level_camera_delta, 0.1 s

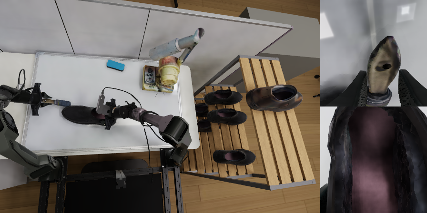R -82 961 234, -54 84 8, 11 -3 99, 75. L -372 1000 306, 42 88 21, -4 -21 98, 26. Camera 1057, 23 93 30, 97 -24 0

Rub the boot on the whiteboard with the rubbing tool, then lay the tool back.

R502503495499498498459 L506501502500507503474
